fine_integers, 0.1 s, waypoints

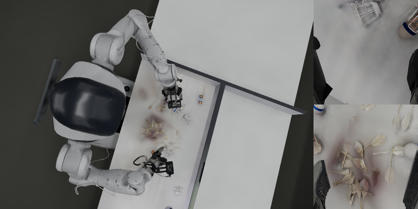R 367 -151 152, 40 65 -65, 33 -76 -55, 69. L 341 171 139, 32 -32 -89, -90 -38 -19, 73. Camera 298 -16 1462, -3 9 -100, 96 27 0
36665,-15112,15209,-23645,-2366,-6576,6912,34059,17102,13943,24459,-17008,7081,7312

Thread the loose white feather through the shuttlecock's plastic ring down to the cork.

35362,-14217,14480,-23175,-2406,-5619,5793,32677,16201,13281,23369,-19043,5811,6188
